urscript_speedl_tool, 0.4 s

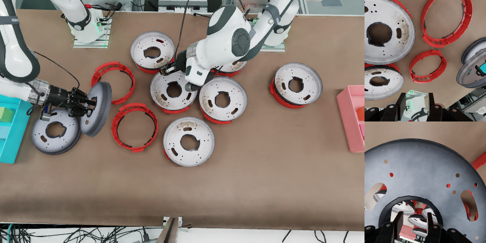R -366 844 352, 73 68 -2, -20 25 95, 39. L -59 725 462, -61 75 24, -67 -33 -66, 38. Camera 1056, 0 95 33, 100 0 0

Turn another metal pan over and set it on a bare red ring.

speedl(in_tool([-0.228, -0.020, 0.164, 0.22, -0.79, 0.17]), a=5) # right
rq_move(22) # right
speedl(in_tool([0.051, 0.084, -0.186, -0.71, -0.19, 0.85]), a=5) # left
rq_move(145) # left
